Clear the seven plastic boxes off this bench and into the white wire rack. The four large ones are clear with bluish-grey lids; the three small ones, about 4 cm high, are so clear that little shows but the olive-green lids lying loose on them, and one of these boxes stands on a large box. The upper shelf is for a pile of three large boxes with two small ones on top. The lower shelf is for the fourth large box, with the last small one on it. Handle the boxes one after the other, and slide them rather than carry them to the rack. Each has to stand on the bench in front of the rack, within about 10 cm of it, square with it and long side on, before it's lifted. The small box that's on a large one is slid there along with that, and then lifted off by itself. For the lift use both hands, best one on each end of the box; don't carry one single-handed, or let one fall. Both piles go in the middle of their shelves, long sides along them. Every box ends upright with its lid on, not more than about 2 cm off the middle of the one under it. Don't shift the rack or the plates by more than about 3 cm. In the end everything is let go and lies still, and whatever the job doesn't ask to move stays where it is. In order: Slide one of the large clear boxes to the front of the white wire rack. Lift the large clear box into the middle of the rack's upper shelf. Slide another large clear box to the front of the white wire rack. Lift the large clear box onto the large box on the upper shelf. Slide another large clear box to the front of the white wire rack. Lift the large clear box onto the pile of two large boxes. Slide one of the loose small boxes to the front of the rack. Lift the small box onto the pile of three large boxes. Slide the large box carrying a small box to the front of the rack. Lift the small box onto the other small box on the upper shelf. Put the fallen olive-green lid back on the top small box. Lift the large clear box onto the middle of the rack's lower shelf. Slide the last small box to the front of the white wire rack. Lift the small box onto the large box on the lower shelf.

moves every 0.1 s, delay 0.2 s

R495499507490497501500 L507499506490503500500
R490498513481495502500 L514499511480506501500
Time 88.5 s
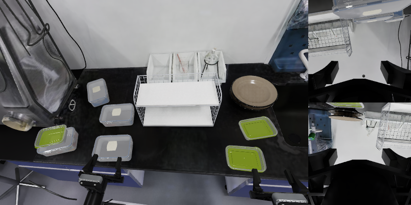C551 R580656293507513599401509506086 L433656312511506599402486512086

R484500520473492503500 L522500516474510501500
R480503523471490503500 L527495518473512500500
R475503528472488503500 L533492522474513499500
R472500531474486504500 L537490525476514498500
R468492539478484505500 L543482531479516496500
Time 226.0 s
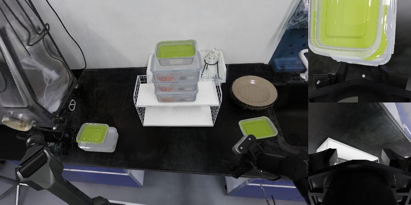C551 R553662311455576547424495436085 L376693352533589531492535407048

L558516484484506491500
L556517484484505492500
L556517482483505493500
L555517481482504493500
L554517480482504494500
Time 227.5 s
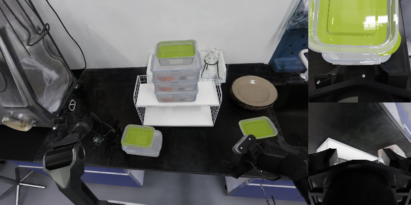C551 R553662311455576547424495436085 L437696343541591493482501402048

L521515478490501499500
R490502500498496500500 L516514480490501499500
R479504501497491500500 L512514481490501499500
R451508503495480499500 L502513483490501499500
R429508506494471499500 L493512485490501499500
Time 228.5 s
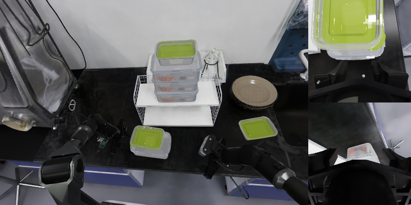C551 R519671312445578530447496415085 L441683342541591509472522406050

R460494515511507506500 L490485484542546510506
R477489512509505505500 L490485486542544516508
R488484511508503504500 L489485488543542520506
R494482510508501503500 L488485490542539526509
R496481509508500502500 L487485491542537529506
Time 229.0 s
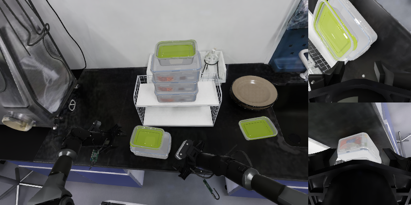C551 R504676315444573539441498420085 L439666335541579545418554480064

R496481509508499501500 L490498488537537532509
R496482509508499501500 L493512485532538534507
R498484507507499501500 L499529488526542535509
R499488504505500501500 L505539493522546536507
R499491502503500501500 L505538499518543533508
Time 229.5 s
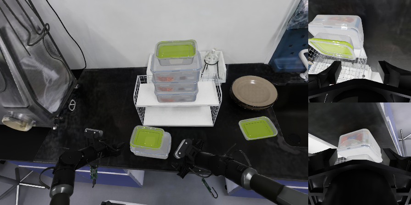C551 R503673317444571542441501419085 L439662327539567564414501551079

R499495501 L504535502516539530505
R500497501 L502527503507524517500
L501522503499511506500
L500520503493502498500
L500519502491500496500
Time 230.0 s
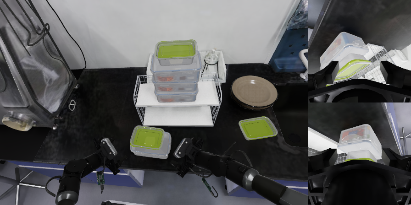C551 R503671317443570544441503419085 L441667325541565564449459575084

L501519502491500495500
L501519502491499495500
L501517502492499496500
L500514501493500497500
L500509500495500498500
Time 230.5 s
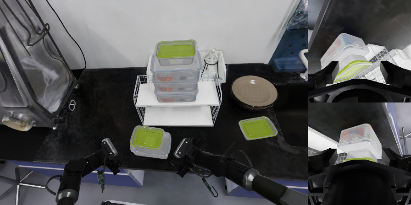C551 R503671317443570544441503419085 L441670326542567561448463577084

L501504500
hold
hold
hold
hold
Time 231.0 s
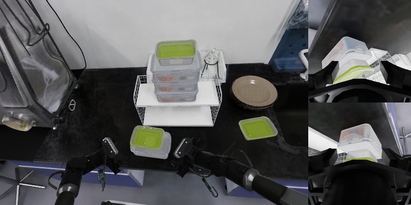C551 R503671317443570544441503419085 L441672326543569559447466578084

hold
R488518506497499497500 L507517502491505496500
R477535513494499495500 L514534505481510493500
R473542516492501494500 L519540507478513493500
R476541514493503494500 L522539508479515493500
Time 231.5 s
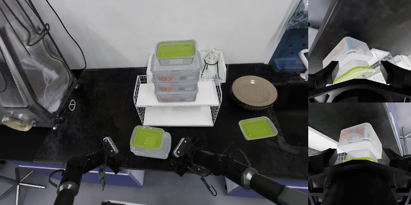C551 R499676320445573541441501419085 L443679327549573547449480584084

R481528511496503496500 L521527507486513496500
R484519509498502497500 L519517505491512497500
R485508508500501499500 L518506501496508498500
R484502507 L517500497499506499500
R486499505 L515497495500504499500
